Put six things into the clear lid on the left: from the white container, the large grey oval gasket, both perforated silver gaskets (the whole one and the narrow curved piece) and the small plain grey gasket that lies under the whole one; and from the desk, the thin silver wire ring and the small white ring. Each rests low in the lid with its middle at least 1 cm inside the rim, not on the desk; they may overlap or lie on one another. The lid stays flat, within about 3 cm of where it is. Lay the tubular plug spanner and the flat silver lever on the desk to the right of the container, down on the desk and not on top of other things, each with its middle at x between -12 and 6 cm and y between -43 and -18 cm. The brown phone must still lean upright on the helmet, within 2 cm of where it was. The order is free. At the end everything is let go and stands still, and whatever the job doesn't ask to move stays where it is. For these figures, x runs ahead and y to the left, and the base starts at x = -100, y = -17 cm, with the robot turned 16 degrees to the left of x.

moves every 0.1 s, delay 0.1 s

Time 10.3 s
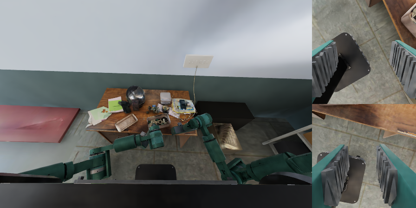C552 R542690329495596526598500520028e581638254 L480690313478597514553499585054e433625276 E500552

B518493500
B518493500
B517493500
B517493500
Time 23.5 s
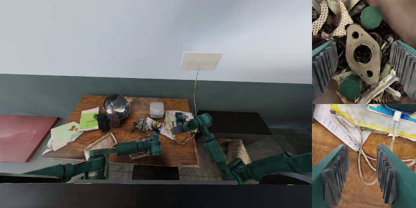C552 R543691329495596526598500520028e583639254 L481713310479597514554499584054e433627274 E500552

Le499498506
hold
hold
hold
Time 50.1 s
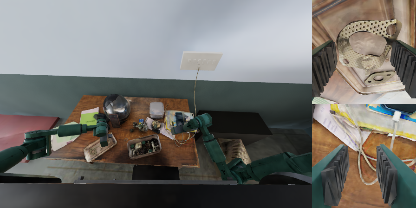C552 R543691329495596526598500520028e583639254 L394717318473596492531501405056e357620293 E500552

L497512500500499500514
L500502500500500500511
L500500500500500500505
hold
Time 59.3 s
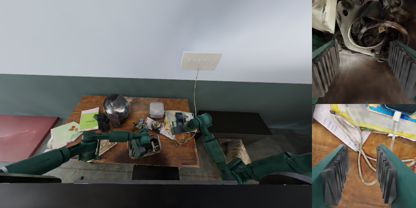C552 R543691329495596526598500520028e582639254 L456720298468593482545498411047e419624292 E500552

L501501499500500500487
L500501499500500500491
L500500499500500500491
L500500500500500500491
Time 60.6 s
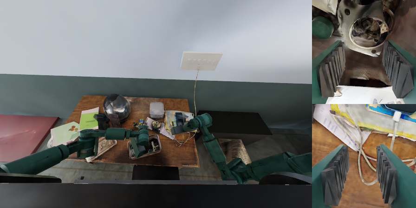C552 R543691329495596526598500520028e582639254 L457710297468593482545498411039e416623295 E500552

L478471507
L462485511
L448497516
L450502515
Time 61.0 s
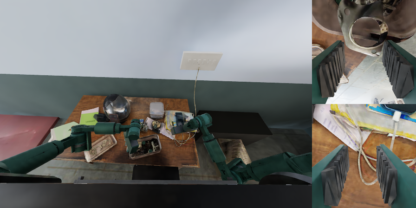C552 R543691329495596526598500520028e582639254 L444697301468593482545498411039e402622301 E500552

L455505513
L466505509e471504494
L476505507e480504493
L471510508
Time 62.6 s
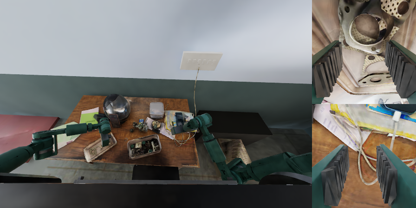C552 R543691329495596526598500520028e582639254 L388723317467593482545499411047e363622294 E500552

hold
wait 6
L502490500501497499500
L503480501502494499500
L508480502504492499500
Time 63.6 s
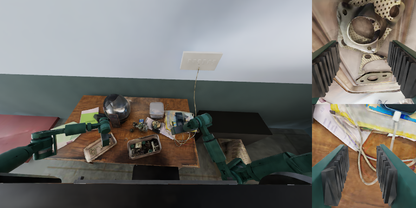C552 R543691329495596526598500520028e582639254 L390720317469593482548499412050e362622293 E500552

L514483503505491498500
L526490506506487497500
L536494509508484497500
L543495510509482496500
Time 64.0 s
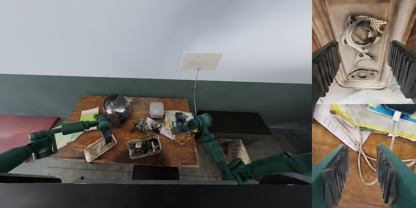C552 R543691329495596526598500520028e582639254 L398713319475596485563504422050e362622293 E500552

L547495510509481495500
L548495510510481496500
L547495510510480496500e528513493
L548495510509480495500e530513492
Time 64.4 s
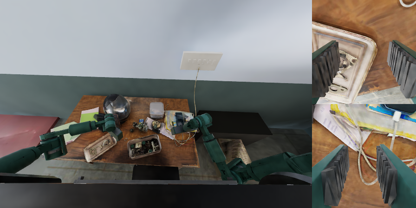C552 R543691329495596526598500520028e582639254 L418711324484599494584510446050e372626293 E500552

L549495510509481495500
L547495511510481496500
L547495510510481496500
L548495510510481496500
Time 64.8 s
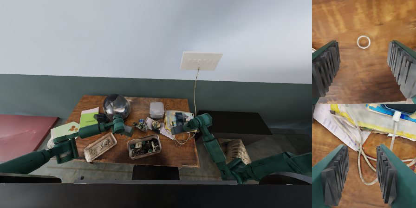C552 R543691329495596526598500520028e582639254 L439709329491600505597509476050e385630290 E500552

L548494510509481496500
L546495509509481496500
L543496510509482496500
L532507507507486497500
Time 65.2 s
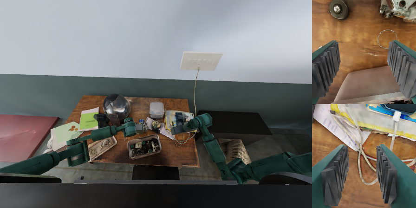C552 R543691329495596526598500520028e582639254 L458707333494598517600505507050e400631288 E500552

L521517504506489497500e523503487
L511519502504492498500e513504488
L504519500502495499500
L501510500
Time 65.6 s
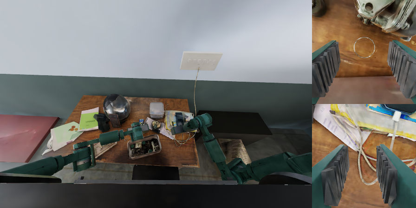C552 R543691329495596526598500520028e582639254 L466713335495597524597500523050e409632284 E500552

L500503499
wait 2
L500501500
L500503501
L501504501501500500500
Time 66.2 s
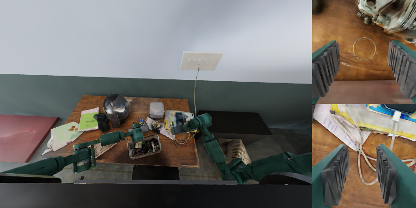C552 R543691329495596526598500520028e582639254 L466715335495597524597499524050e410632283 E500552

L501504500
L500503500
L500504500
L500504500
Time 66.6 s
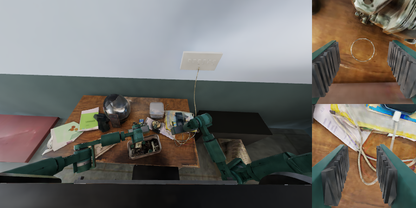C552 R543691329495596526598500520028e582639254 L466716335495597525597499524050e410632283 E500552

L500504500e500498506
L500504500e500497506
L500503500
L500503500
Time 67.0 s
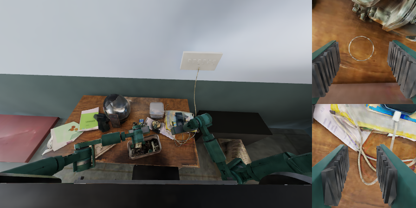C552 R543691329495596526598500520028e582639254 L467718335495597525597499524050e410632284 E500552

L500504500
L500504500
L500504500
L500504500
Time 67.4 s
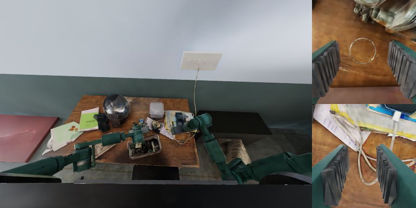C552 R543691329495596526598500520028e582639254 L467719335495597525597499524050e410632284 E500552

L499504500
L500504499e500498505
L500504499e500497506
L500504500
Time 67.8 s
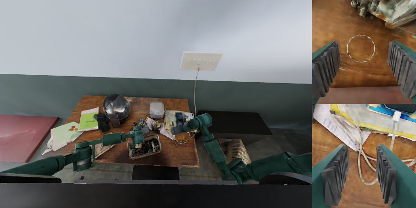C552 R543691329495596526598500520028e582639254 L467721335495597525597499524050e411631284 E500552

L500503501
L500503500
L499504500
L500505500
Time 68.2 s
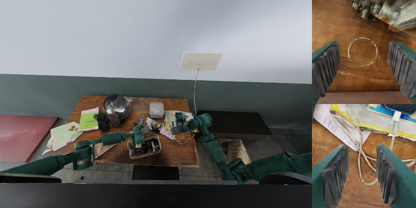C552 R543691329495596526598500520028e582639254 L466722335495597525597499524050e411631285 E500552

L500504500
L500503500
L500503500
L500504499
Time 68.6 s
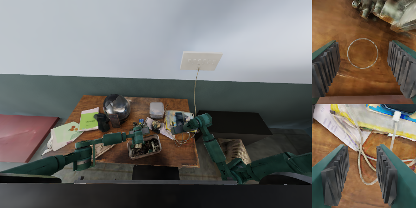C552 R543691329495596526598500520028e582639254 L466724335495597525597499524050e411631285 E500552

L500504500
L500504500e501497506
L500503500e501497506
L500502500
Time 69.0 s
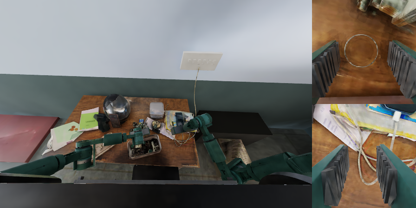C552 R543691329495596526598500520028e582639254 L467725335495597525597499524050e412631285 E500552

L500502500
L500502500
L500502500
hold
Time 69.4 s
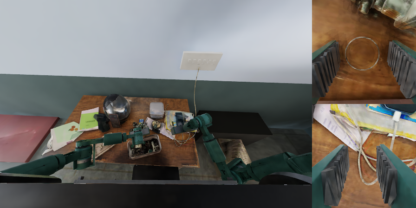C552 R543691329495596526598500520028e582639254 L467726335495597525597499524050e412630286 E500552

L500502500
hold
L500502499
L499502499
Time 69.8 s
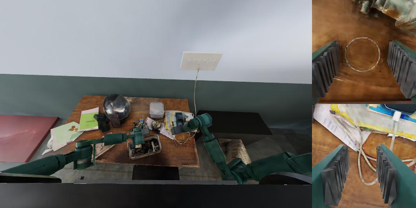C552 R543691329495596526598500520028e582639254 L467726335495597525597499524050e412630286 E500552

L500502500e500497506
Le501497507
L500500500
hold
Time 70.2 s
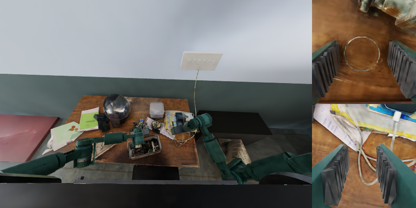C552 R543691329495596526598500520028e582639254 L467727335494597525597499524050e412630287 E500552

hold
L500500500
L499499499
hold
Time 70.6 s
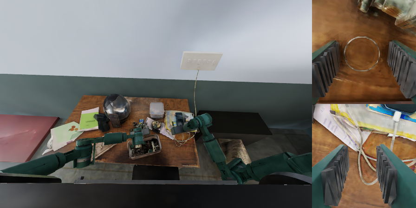C552 R543691329495596526598500520028e582639254 L467727335495597525597499524050e412630287 E500552

hold
L500501500
L500501500500500500480
L500500500500500500480
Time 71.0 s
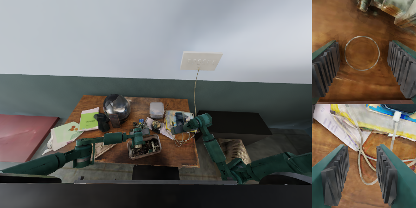C552 R543691329495596526598500520028e582639254 L467726335495597525597499524045e411630287 E500552

L499500500500500500489
hold
hold
hold
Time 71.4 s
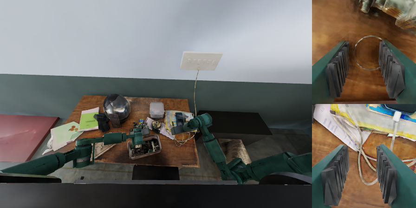C552 R543691329495596526598500520028e582639254 L467726335495597525597499524030e411630287 E500552

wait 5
L500498500
L500496500
L503497501500499502517
L506498502499499503517
L506499501499500501508
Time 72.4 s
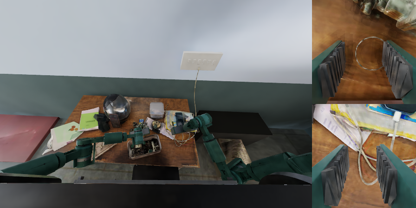C552 R543691329495596526598500520028e582639254 L467726335493597525597501525042e412629287 E500552

L502500500
hold
hold
hold
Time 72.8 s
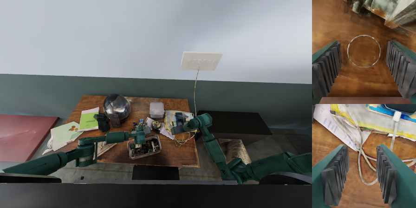C552 R543691329495596526598500520028e582639254 L469725335493597524597501525047e415628288 E500552

hold
L500501500
L500502500
L501502500
L500502500
hold
L500502500
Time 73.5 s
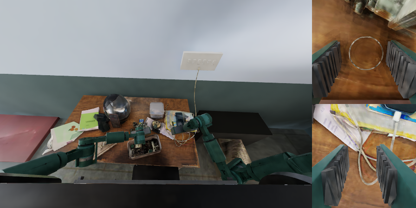C552 R543691329495596526598500520028e582639254 L468726336492597524597501525047e415628288 E500552

hold
L500502500
hold
Le500497505
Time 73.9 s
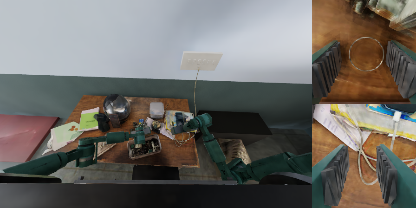C552 R543691329495596526598500520028e582639254 L468726336492597524597501525047e415628288 E500552

L500502500e500497506
L500502500
L500500500
L500500500
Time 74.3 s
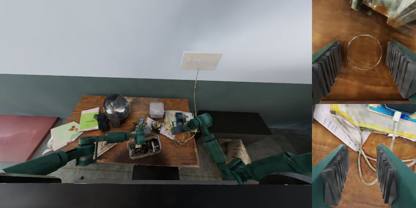C552 R543691329495596526598500520028e582639254 L468727335493597524597501524047e415628289 E500552

hold
hold
hold
hold
hold
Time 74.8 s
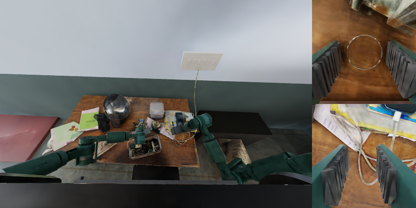C552 R543691329495596526598500520028e582639254 L468727335493597524597501524047e415628289 E500552

hold
L500501500
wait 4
L500501500500500500483
L500501500500500500483
L500500500500500500489
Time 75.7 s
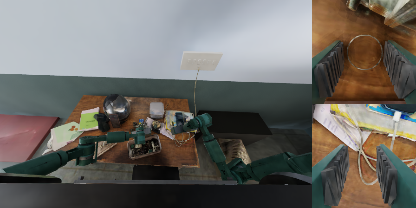C552 R543691329495596526598500520028e582639254 L469727335493597524597501524041e415628289 E500552

L500500500500500500489
L500501500500500500489
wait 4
L498489499
L496479498
L484480496
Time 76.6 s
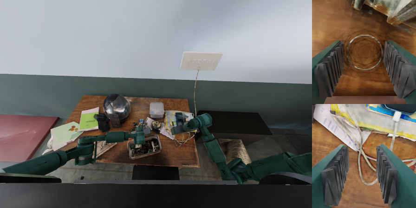C552 R543691329495596526598500520028e582639254 L468725335493597524597501524041e414628289 E500552

L473484494
L459491489
L446497486
L441498483
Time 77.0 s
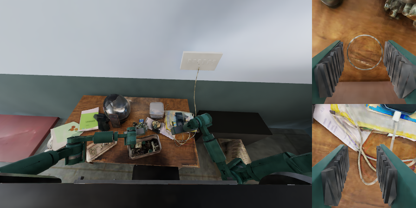C552 R543691329495596526598500520028e582639254 L458718332494597524597500524041e399630290 E500552

L439498482
L439498483e443502474
L439497483e445499470
L439497482
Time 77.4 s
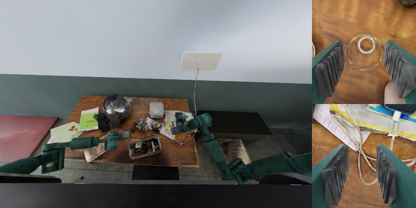C552 R543691329495596526598500520028e582639254 L433717325493597524597501524041e373632282 E500552

L439498482
L439498482
L437498482
L441497483
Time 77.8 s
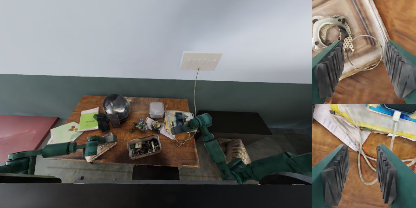C552 R543691329495596526598500520028e582639254 L403715316493597524597501525041e347625270 E500552

L445498484e460475472
L458507487e474483476
L469516490
L483520495
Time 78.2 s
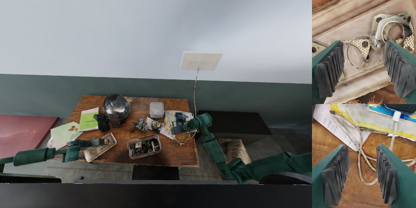C552 R543691329495596526598500520028e582639254 L383717310493597524597501525041e332617261 E500552

L494521498
L499512499500500500514
L501502500500500500511
L500500500500500500505
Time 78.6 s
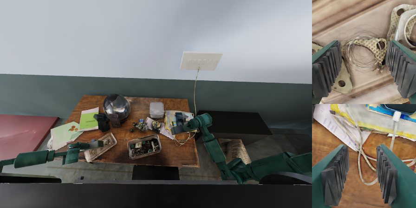C552 R543691329495596526598500520028e582639254 L379723310493597524597501525049e332617259 E500552

hold
hold
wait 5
L502490501
L504480501500498500500
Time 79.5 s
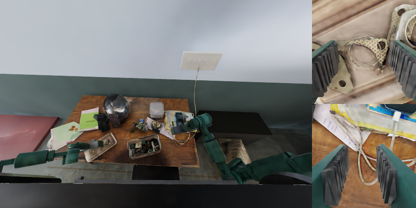C552 R543691329495596526598500520028e582639254 L380722309493597524597501525052e332617260 E500552

L511481503500496500487
L518485506500495500487
L532492510500493499494
L544498513500491499500
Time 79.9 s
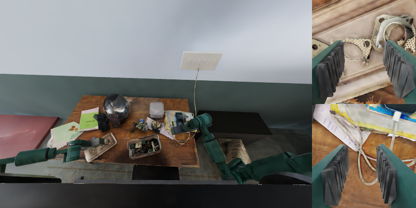C552 R543691329495596526598500520028e582639254 L385715311491597523595502531040e336619262 E500552

L551500515501490500500
L556500517501490500500e557532513
L557499517500490499500e560527513
L556499517500489499500
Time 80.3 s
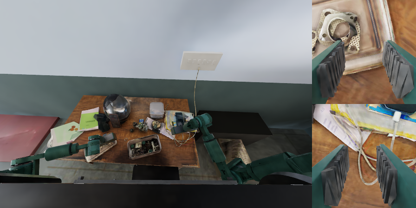C552 R543691329495596526598500520028e582639254 L407715318488597522589501545039e356631268 E500552

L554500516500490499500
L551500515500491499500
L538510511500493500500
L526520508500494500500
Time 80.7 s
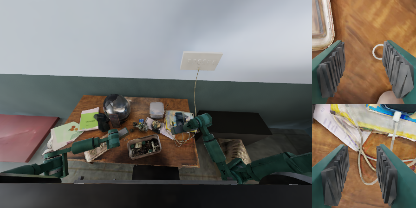C552 R543691329495596526598500520028e582639254 L429716324486597520581500558039e378636274 E500552

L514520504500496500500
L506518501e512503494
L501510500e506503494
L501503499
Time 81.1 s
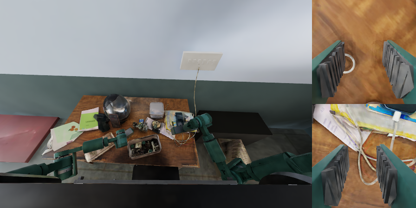C552 R543691329495596526598500520028e582639254 L433724326484597519578501562039e388637275 E500552

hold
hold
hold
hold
